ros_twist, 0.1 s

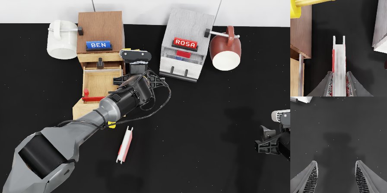R 236 -322 187, 65 7 -76, 11 -99 0, 44. L 447 -5 57, 58 -3 -81, -4 -100 1, 16. Camera 22 -14 884, 40 -1 -92, -2 -100 0

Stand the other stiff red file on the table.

right_twist: {linear: {x: 0.000, y: 0.000, z: 0.000}, angular: {x: 0.00, y: 0.00, z: 0.00}}
right_gripper: {position: 0.044}
left_twist: {linear: {x: 0.000, y: 0.000, z: 0.000}, angular: {x: 0.00, y: 0.02, z: -0.08}}
left_gripper: {position: 0.028}
